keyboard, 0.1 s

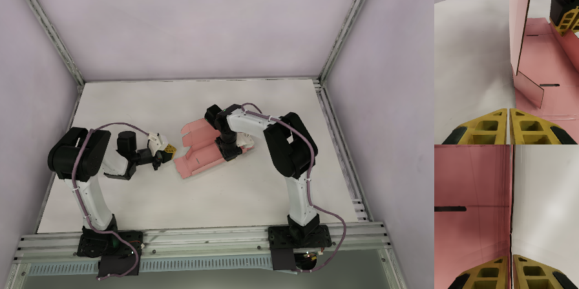R 48 865 484, 3 100 -1, 45 -2 -89, 1. L -160 852 501, 86 32 40, 44 -3 -90, 0. Camera 900, 1 85 53, 100 -1 0

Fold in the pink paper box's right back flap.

R> x1 L> f3 w1
